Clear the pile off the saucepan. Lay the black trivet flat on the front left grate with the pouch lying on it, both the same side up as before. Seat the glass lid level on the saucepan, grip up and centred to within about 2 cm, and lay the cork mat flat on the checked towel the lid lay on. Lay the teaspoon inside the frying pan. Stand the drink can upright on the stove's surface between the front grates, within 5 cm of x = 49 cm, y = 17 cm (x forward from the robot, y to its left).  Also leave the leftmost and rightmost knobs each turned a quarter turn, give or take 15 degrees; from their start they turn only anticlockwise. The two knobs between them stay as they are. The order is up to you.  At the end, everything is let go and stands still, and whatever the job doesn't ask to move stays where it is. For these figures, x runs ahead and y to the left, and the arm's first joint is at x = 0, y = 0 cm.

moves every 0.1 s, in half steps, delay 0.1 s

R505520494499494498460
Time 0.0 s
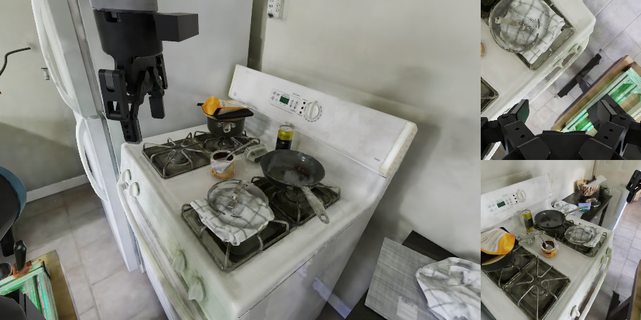C533 R464542335502600501490501401085

R509542489501490498460
R518588478500478494460
R526628467502468491490
R534664459503458491460
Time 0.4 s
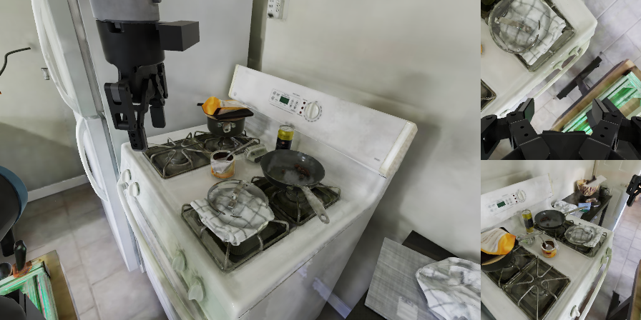C533 R466548333504600502496502400058

R538686451503452489460
R539700449503448489460
R540706446502446487460
R538710445502446487466
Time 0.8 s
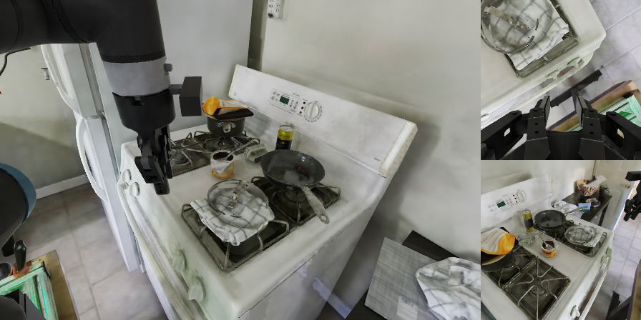C533 R472569328508600504516503401020

R538712445502446487480
R538712445502446487493
R536712446502446487495
R534706446503446489500
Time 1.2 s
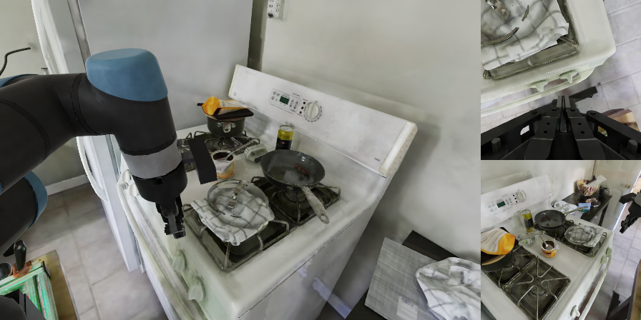C533 R478594321513599507538502408001

R531700449503448489500
R523668458503456491500
R517636466502466493499
R506592477503476495499
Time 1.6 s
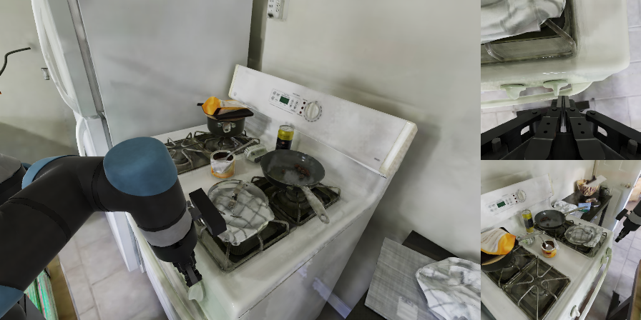C533 R482616316516598511556500417001

R500558487501486498499
R496532493500492500499
R495518497
R494510500
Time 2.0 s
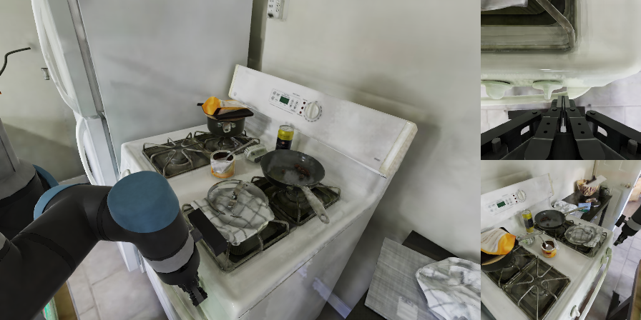C533 R483623314517598513561500421001

R494506500
R494504500
R494502500
R496502499
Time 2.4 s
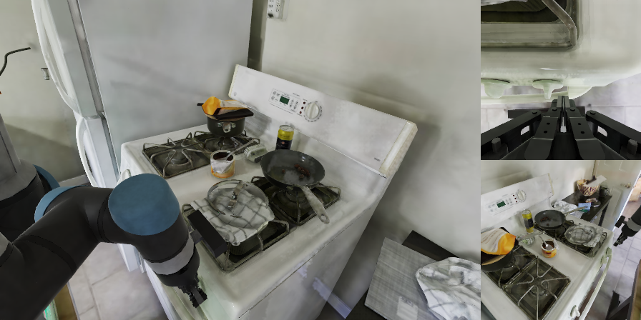C533 R483623314516598513562500421001

hold
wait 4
R503518497
R505538494
R505548496
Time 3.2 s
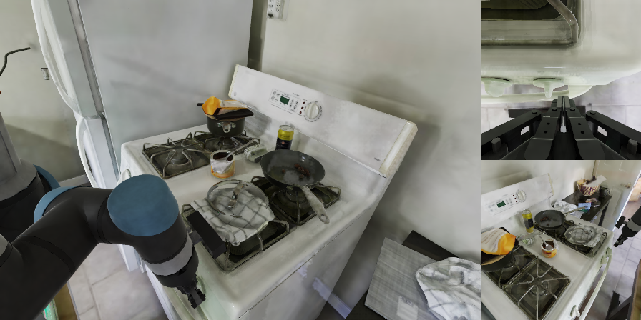C533 R483625314516598513561500421001

R504552499
R498536507
R494518514
R489502520
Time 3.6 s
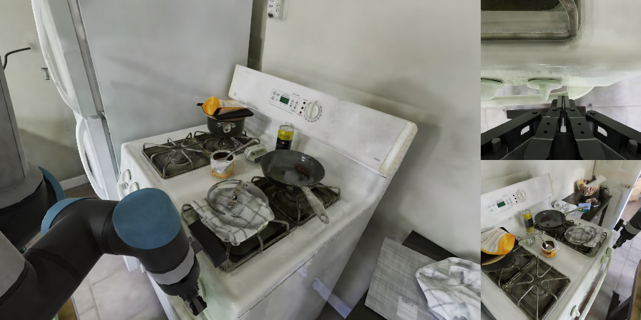C533 R483630314516598513561500421001

R486494525
R483490528
R480490531
R477494534
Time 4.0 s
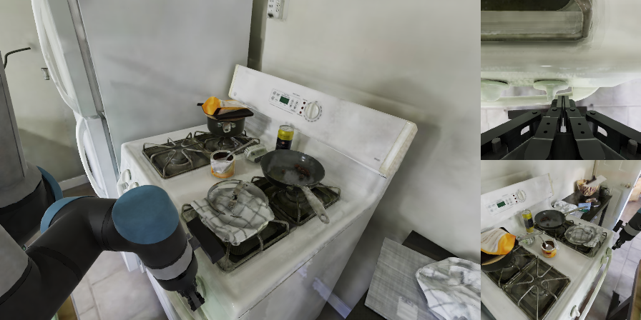C533 R481629316516598513561500421001

R475498536
R471504536
R471510536
R472516531
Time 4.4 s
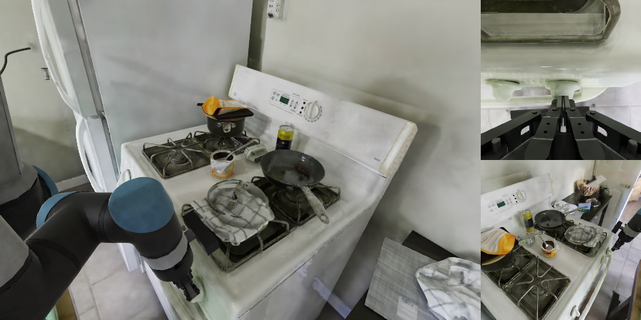C533 R478629320516598513561500421001

R474520526
R481518520
R487512514
R492508509
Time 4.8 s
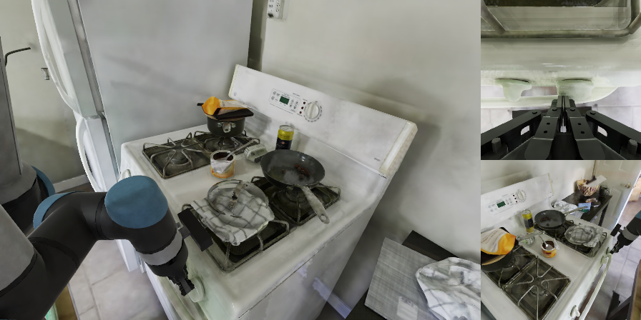C533 R476631323516598513561500421001

R495504506
R497502505
R497500503
R499500502
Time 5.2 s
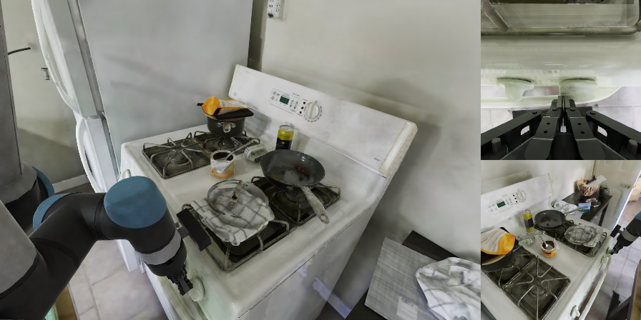C533 R475632323516598513561500421001

hold
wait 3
R498480499
R494458500
R481434508502502499499
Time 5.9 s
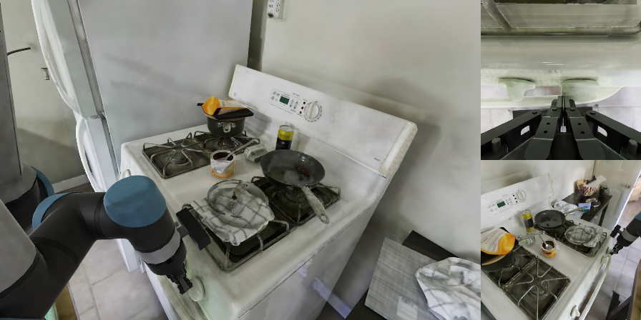C533 R475631324516598513562500421001

R472414517
R443426554505502503499
R418442589507502504499
R393462625511504507499
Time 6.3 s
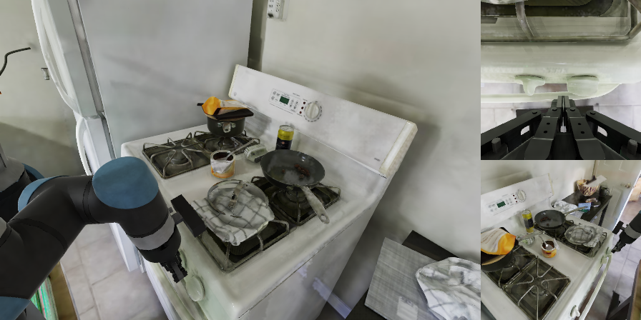C533 R470622327516598514561501421001

R374476652513504509499
R362484670514504511499
R356490678514504513499
R353490681514504513499
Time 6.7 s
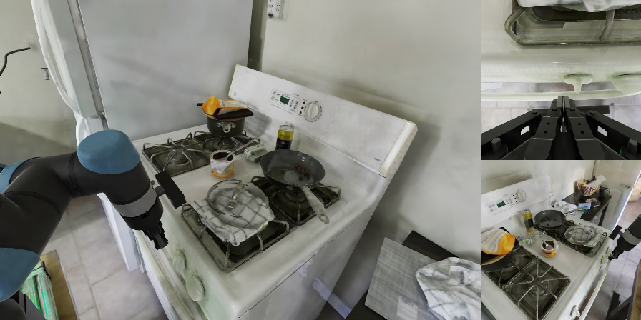C533 R456619346512598518560508420001

R352492683516504512499
R352490685516504512499
R353490687515506510499
R356492691515506510499
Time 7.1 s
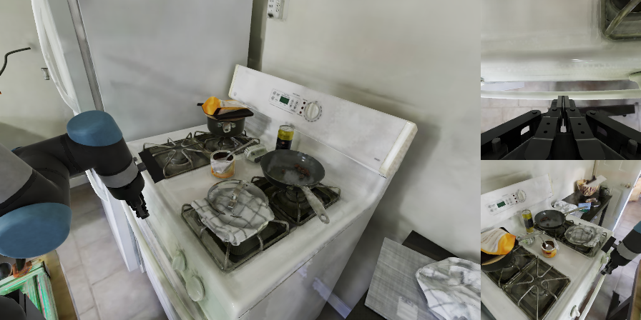C533 R438618368508597524558515420001

R361492693514504511499
R363498693513504509499
R365504692511504507499
R368512683508502506499
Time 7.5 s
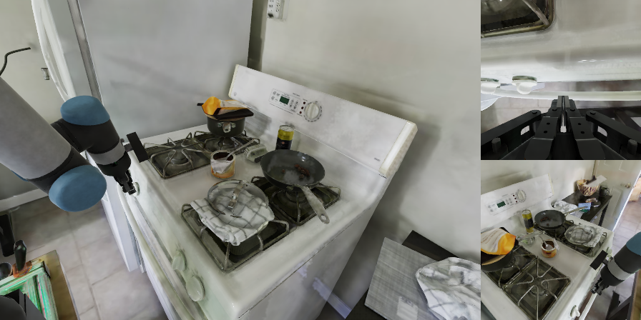C533 R422618390504596529555522420001

R370520674507502504499
R392520642
R411520616
R442514578
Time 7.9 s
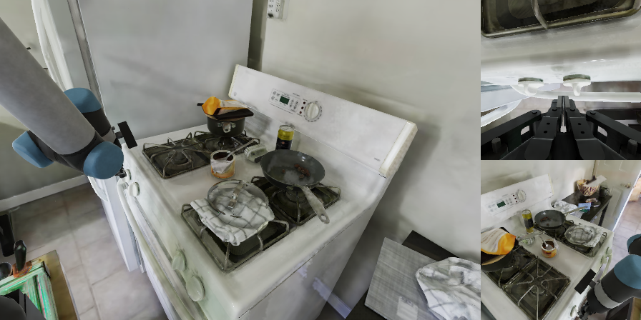C533 R407620409503595531555525420001

R466508548
R483504528
R494500514
R498500509
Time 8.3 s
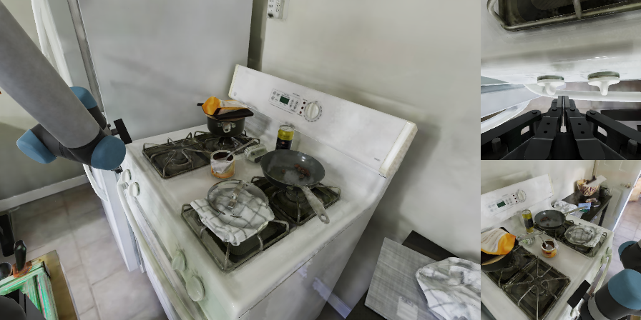C533 R403622414503595532554525420001

R500498506
R502498506
R501498504
hold
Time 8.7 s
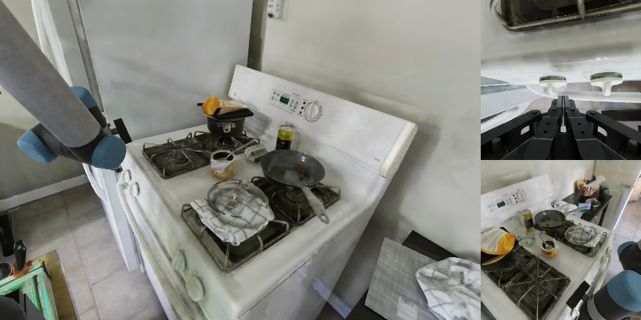C533 R403621415503595532554526420001

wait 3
R502522499
R504542501
R505564503
R507578502
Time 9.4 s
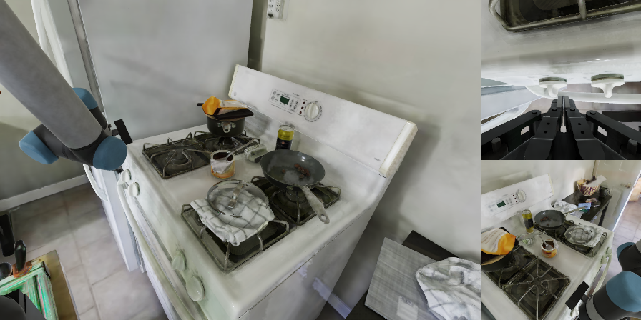C533 R403624416503595532554526420001

R502560508
R498538515
R494514521
R488498524
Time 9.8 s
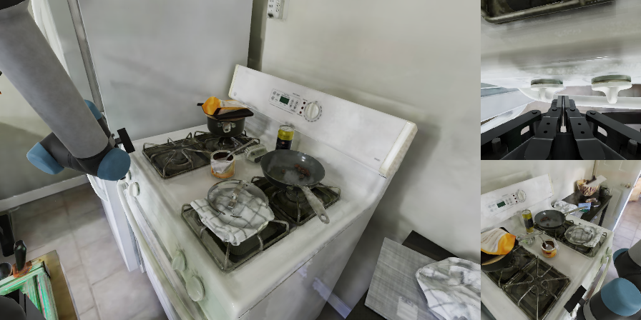C533 R403631417503595532554526420001

R485492527
R481490528
R478490532
R477492534
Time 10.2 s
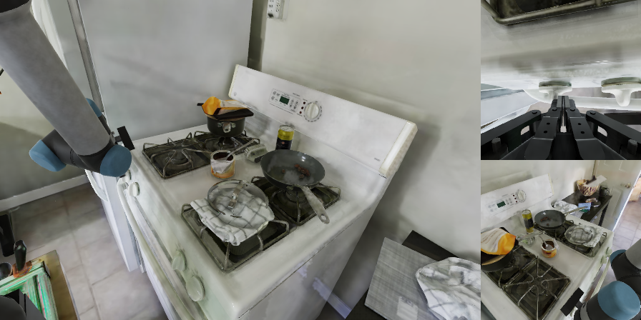C533 R401630420503595532554526420001

R473498535
R471504536
R472512531
R472518527
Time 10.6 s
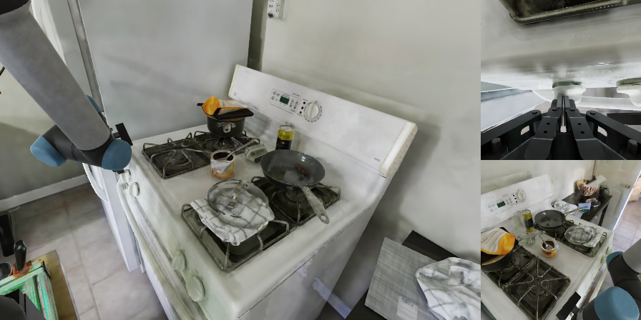C533 R398630425503595532554526420001

R480516518
R486512510
R492508507
R497504503
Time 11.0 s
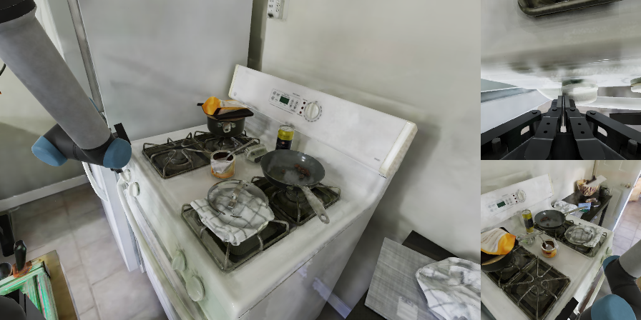C533 R396631427503595532554526420001

hold
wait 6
R498476499
R497452497
R508402485
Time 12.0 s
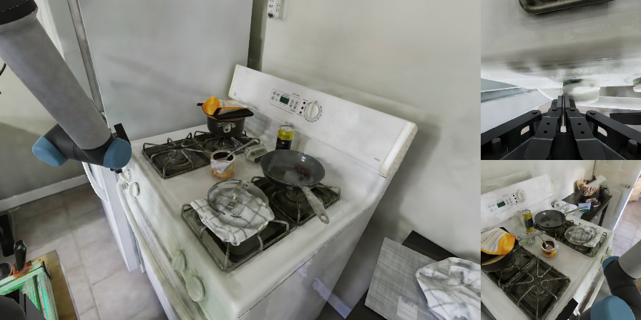C533 R395630427503595532554526420001

R522360475
R559336466496500499499
R593324462
R642338473489502499499
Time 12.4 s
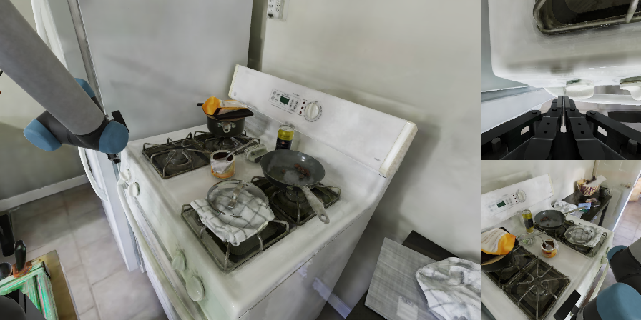C533 R399614425503595532555525420001

R681354484485504500499
R710370497481506499499
R729380505479506500499
R738386509479506500499
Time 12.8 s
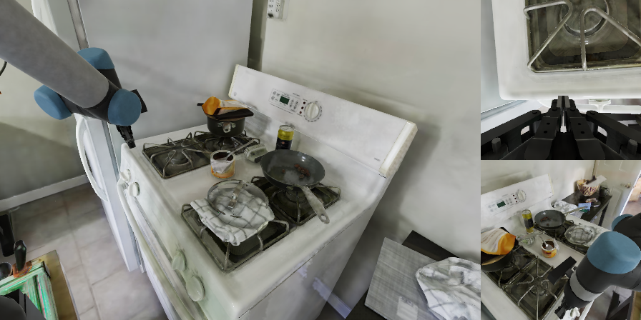C533 R421598423504597525553519418001

R745388511479506498499
R748388512479506498499
R748390512479506498499
R751398516479508498499
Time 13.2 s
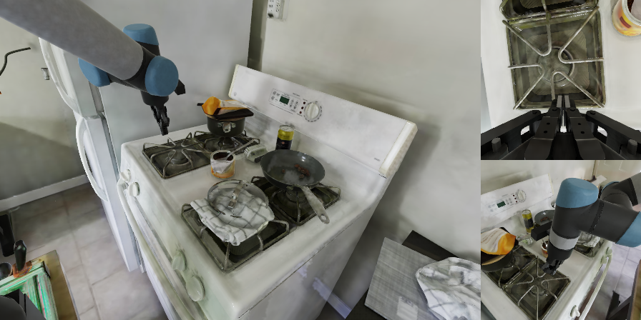C533 R450584426505598517552512415001

R751404518479508498499
R751432516479506500499
R750458514481506499499
R738498507485504500499
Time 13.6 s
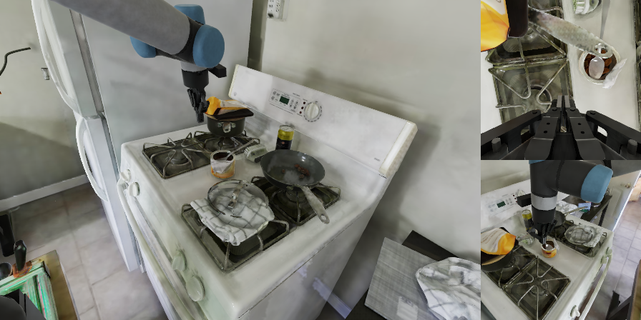C533 R479574429506599508549504413001

R726532502490502501499
R685548498494502500499
R647554496
R597542496
